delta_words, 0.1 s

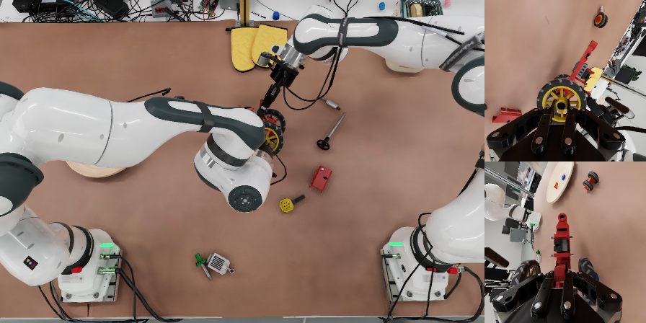R 53 888 518, -49 66 -57, 16 71 68, 17. L 58 844 387, 16 70 69, -36 -61 70, 27. Camera 1045, -1 93 36, 100 1 0

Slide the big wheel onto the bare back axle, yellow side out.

R right 0 tipaway 0 close 17 L down 2 away 2 tipaway 0 close 27
